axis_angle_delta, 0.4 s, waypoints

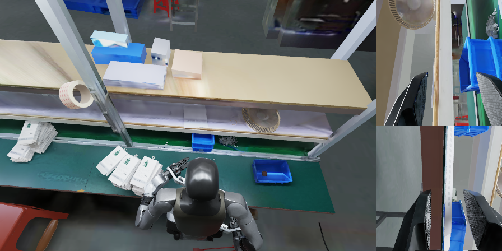R 33 -191 3, 98 18 -8, 8 1 100, 31. L 213 59 198, 65 -76 0, -1 0 -100, 47. Camera -176 48 1125, 55 2 -83, 6 -100 2

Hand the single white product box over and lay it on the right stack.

right position: 0.0 -0.3 0.1; rotation: -0.72 -0.68 0.10 0.9; gripper: 0.0
left position: 0.0 0.0 0.0; rotation: -0.30 -0.93 -0.21 0.1; gripper: 4.6
